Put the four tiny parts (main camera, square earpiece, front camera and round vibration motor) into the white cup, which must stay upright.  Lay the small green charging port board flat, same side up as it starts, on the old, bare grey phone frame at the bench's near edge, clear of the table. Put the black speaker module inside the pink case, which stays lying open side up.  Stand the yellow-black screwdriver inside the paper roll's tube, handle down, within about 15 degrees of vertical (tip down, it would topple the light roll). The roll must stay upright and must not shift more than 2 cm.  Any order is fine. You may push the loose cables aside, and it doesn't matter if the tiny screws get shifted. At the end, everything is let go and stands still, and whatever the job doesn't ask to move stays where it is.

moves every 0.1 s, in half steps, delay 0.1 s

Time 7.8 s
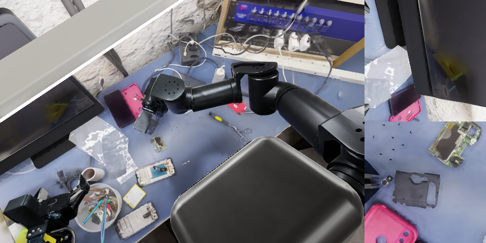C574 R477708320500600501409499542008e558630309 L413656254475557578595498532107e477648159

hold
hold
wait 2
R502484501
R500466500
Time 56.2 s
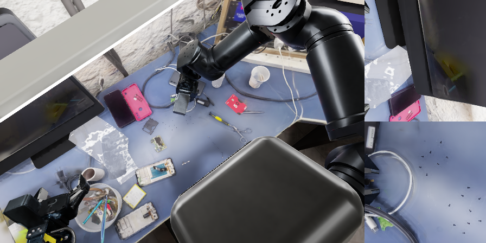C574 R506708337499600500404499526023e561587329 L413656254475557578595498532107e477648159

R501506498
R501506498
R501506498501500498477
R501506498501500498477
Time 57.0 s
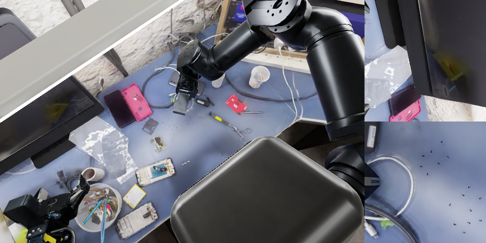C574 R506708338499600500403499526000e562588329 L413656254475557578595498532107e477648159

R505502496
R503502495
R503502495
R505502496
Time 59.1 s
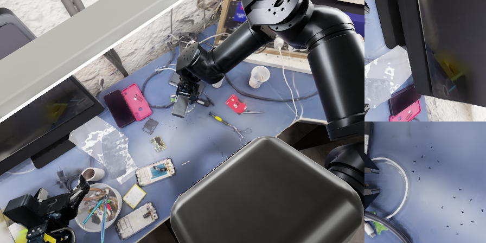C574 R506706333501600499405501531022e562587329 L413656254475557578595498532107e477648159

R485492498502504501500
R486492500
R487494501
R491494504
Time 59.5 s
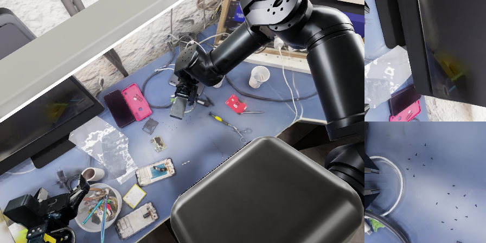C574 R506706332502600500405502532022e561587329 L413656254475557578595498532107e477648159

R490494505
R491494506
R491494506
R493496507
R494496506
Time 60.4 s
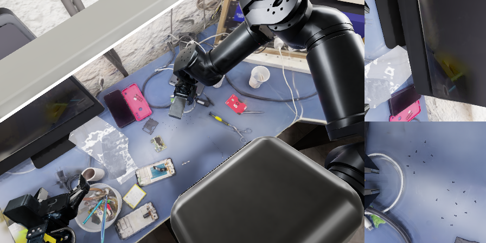C574 R504705333501600500405501532022e561587329 L413656254475557578595498532107e477648159

hold
R500504500
R502508501
R503514499499502502500
R502516497
R505514496
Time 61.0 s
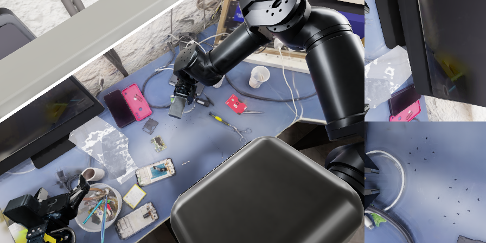C574 R504707334500600501406500533022e561588329 L413656254475557578595498532107e477648159

R502512497
R503508502
R507504507
R507502507
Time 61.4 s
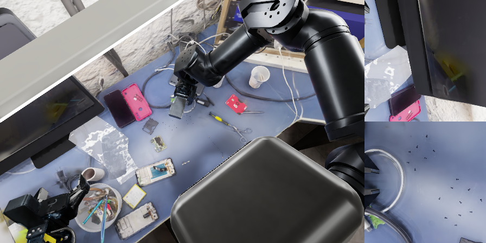C574 R504708334499600500406499533022e561589329 L413656254475557578595498532107e477648159

R509502508
R506502509
R508502510
R508502510
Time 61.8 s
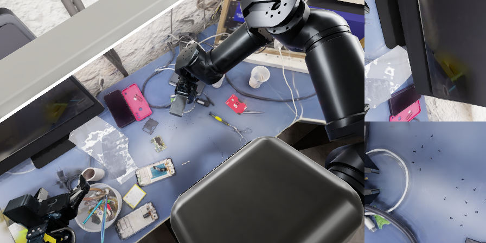C574 R505708336499600500406499533022e561589329 L413656254475557578595498532107e477648159

R509502508
R507502504
R506504501
R504504500
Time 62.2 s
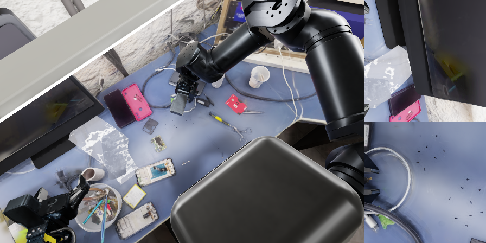C574 R505708337499600500406499533022e562589329 L413656254475557578595498532107e477648159

R506504499
R505504496
R505502496
R504502498
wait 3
R501500498500500500478
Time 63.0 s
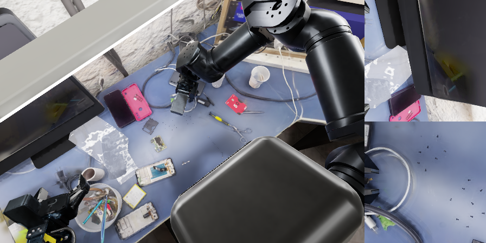C574 R506708337500600500406500533022e562589329 L413656254475557578595498532107e477648159

R501500498500500500478
R503502499501500498488
R503502499501500498493
R503502499500500500493
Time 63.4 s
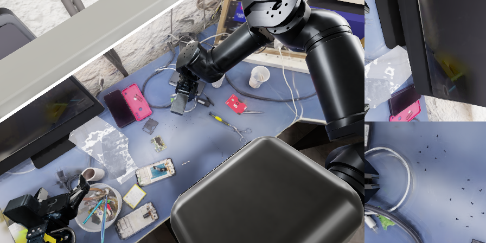C574 R506708337500600500406500533008e562588329 L413656254475557578595498532107e477648159

R503502499500500500493
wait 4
R503484499
R503466499
R502442504
R506426506502504501493
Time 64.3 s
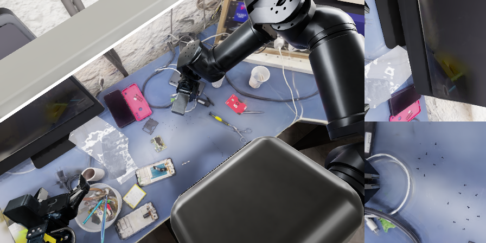C574 R508701336501600499406501534008e567583330 L413656254475557578595498532107e477648159

R542426505502510501493
R573432503502512504493e599454508
R581448503501512503493e600468502
R568460500501510503493
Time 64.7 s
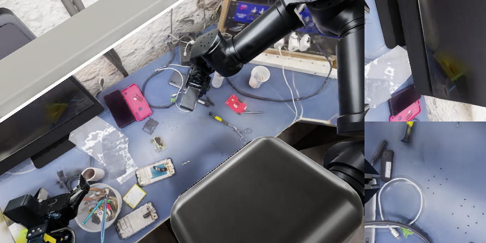C574 R522690335501600499409501540008e580576331 L413656254475557578595498532107e477648159

R561464500502508501493
R538474503502506501493
R538476507502506501493
R552472507502508501493
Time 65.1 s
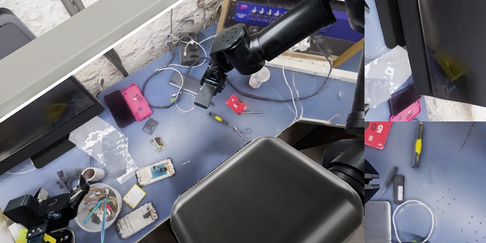C574 R533686335501600499410501544008e594572329 L413656254475557578595498532107e477648159

R564468507502510501493e586494476
R539476506502506501493e561500482
R540484511501508503493
R554484520501508503493
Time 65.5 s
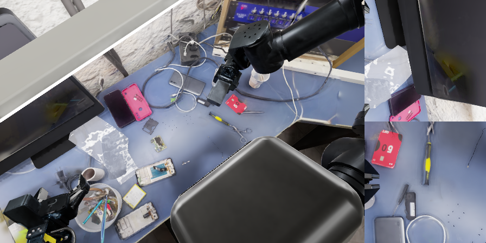C574 R542682336501600500412501548008e605572325 L413656254475557578595498532107e477648159

R566484523501510503493
R539486517503506502493
R536490522503506502493
R550492534502508501493
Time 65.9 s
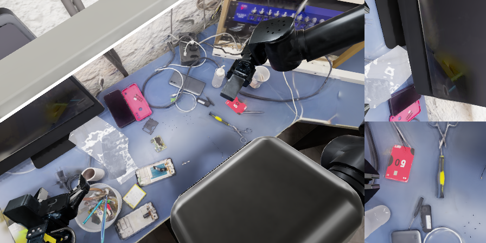C574 R553681339501600500414501551008e618574319 L413656254475557578595498532107e477648159

R562496541501512503493
R537494531502508504493e546528468
R537496531502508501493e543532465
R549498538502508501493
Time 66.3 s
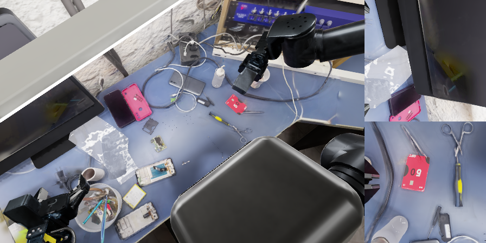C574 R565681345501600500417501556008e628579311 L413656254475557578595498532107e477648159

R558502539501510503493
R539498529501508503493
R530496528502506501493
R530496528
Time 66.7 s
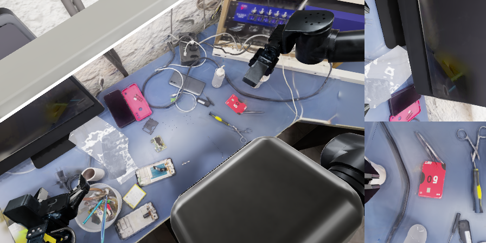C574 R573681349501600499419501559008e633584306 L413656254475557578595498532107e477648159

R528496527
R521496523
R518496521
R515496517
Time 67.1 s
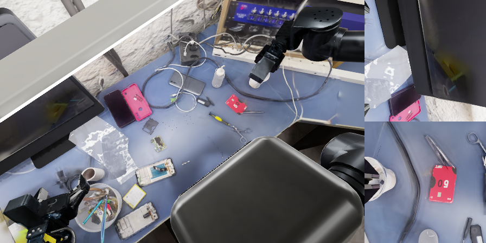C574 R578681353501600499420501560008e635586304 L413656254475557578595498532107e477648159

R512496515
R508496514
R506494513
R506494513
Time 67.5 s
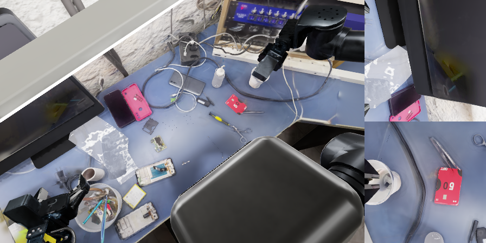C574 R581682354501600499420501560008e636587303 L413656254475557578595498532107e477648159

R508496514
R507496511
R504496509
R499494509
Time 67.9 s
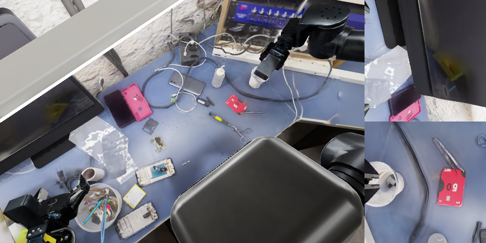C574 R582682355501600499420501560008e637587302 L413656254475557578595498532107e477648159

R497494508
R497494508
R497496508
R500498504
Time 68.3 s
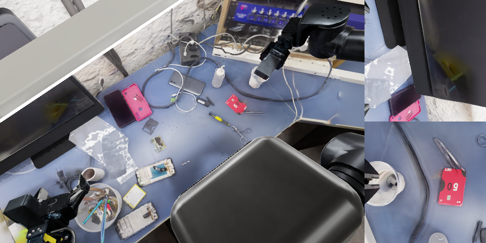C574 R582681355501600499420501560008e636587302 L413656254475557578595498532107e477648159

R499498502
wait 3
R499516502
R498534503
R506546499
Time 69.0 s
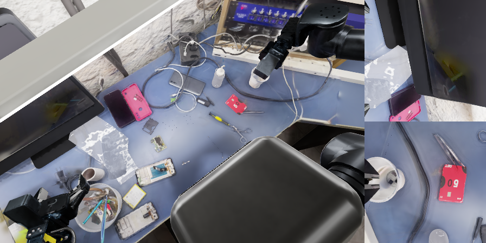C574 R580685357499600501420499560008e634585306 L413656254475557578595498532107e477648159

R509548496
R509542496
R509526496
R509522496e492502509
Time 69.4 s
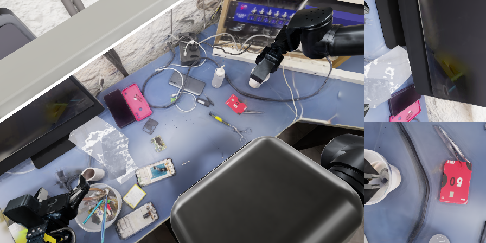C574 R581691356500600500420500560008e629581311 L413656254475557578595498532107e477648159

R507522497e490502508
R506524494
R507520497
R506516499
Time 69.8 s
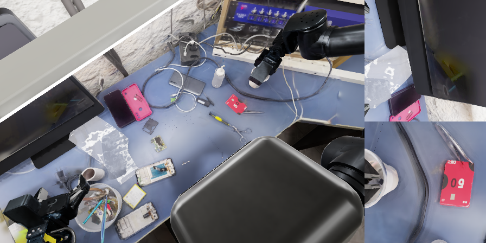C574 R581694356500600500420500560008e627581313 L413656254475557578595498532107e477648159

R507514497
R507514497
R506514499
R504514498
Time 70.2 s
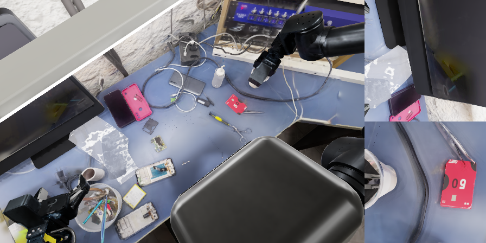C574 R581697356500600500420500560008e626581314 L413656254475557578595498532107e477648159

R504510498501502498514
R506504499500502500507
R502502497
hold
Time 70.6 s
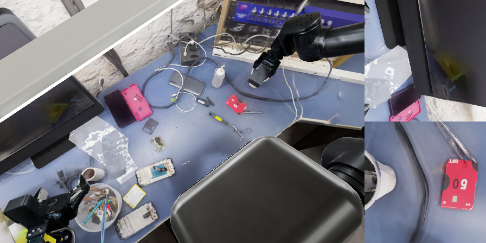C574 R581698356500600500420500560015e625581314 L413656254475557578595498532107e477648159

hold
hold
hold
hold
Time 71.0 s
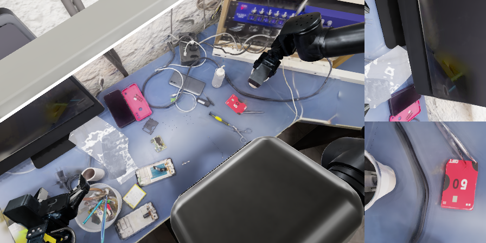C574 R582698356500600500420500561015e626581314 L413656254475557578595498532107e477648159

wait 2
R500486500
R500472500
R494454501
R492442502
R476422497
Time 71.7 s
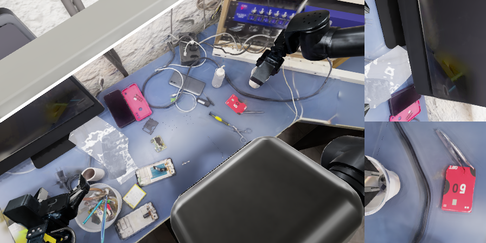C574 R583690355502600499420502560015e631583309 L413656254475557578595498532107e477648159

R462408493
R441440484504506505514
R430476475504510505514
R431494464502508501510
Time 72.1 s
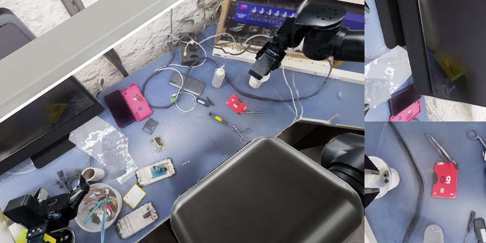C574 R574679352500600500424500565026e634585305 L413656254475557578595498532107e477648159

R457498475
R459500472498502499500
R446502466498508499500
R436502460499506497500
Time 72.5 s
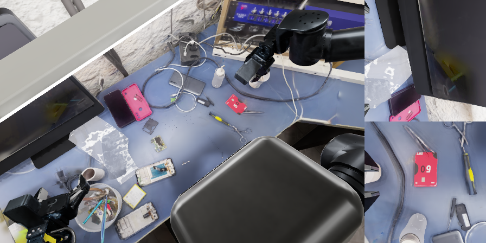C574 R562679345500600500429500571029e627580312 L413656254475557578595498532107e477648159

R459502472e470498526
R458504473501502498500e469506523
R447510464497510501500
R433506460498504499500
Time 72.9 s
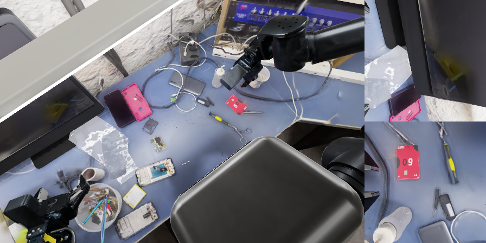C574 R553679341500600500433500574029e619578318 L413656254475557578595498532107e477648159

R454504479
R452508482500502500500
R440512483500510500500
R428512483500508500500
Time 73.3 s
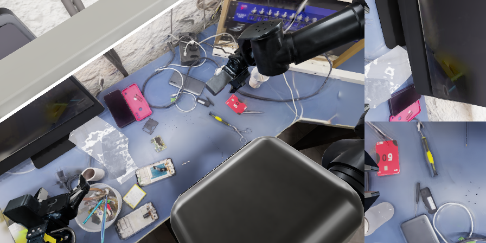C574 R540681336500600500438500578029e607578325 L413656254475557578595498532107e477648159

R452510486
R452512494500504500500e455526515
R440518498501510498500e440534517
R426522494500508500500
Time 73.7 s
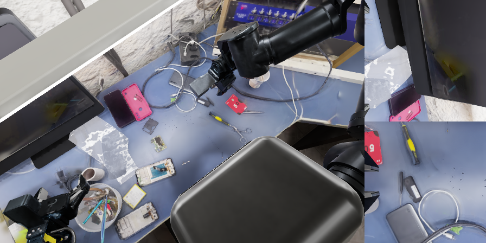C574 R531683336500600501442499581029e596581329 L413656254475557578595498532107e477648159

R452516494
R454514497500506500500
R441518501500510500500
R425522500499508502500
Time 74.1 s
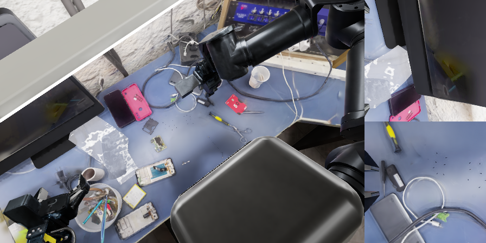C574 R520687336500600501446499584029e585586331 L413656254475557578595498532107e477648159

R452516498
R454514497500506500500
R441518501501510498500
R426522498500510500500
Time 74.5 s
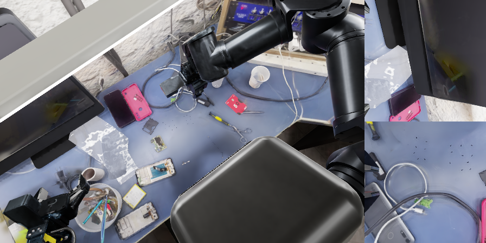C574 R509690336500600501451500587029e574591330 L413656254475557578595498532107e477648159

R450514497e457530490
R453514496500506500500e458530488
R441520496498510499500
R432522495497508501500
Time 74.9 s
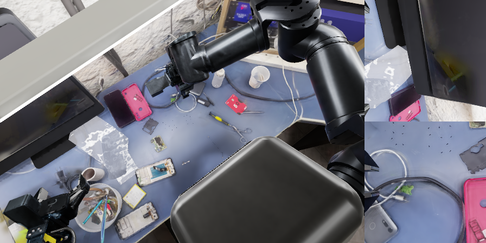C574 R497694336501600501456500590029e563596328 L413656254475557578595498532107e477648159

R453514496500506500500
R462512497500506500500
R461512499
R463510498500504500500
